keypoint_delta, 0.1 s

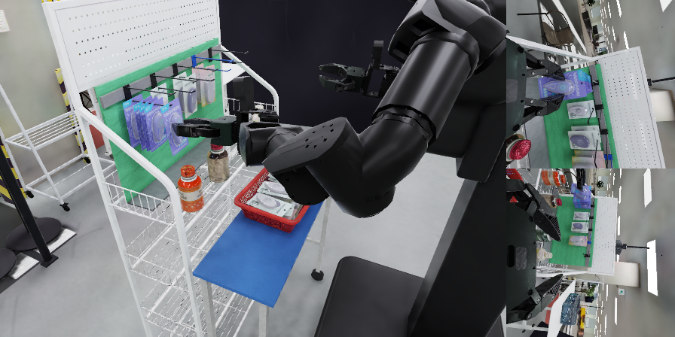R 205 340 1123, -96 -7 28, 29 -9 95, 89. L -189 374 790, -91 10 41, 42 19 89, 32. Camera 618, 0 54 84, 100 0 0

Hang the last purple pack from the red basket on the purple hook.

L498499500494497488506502513
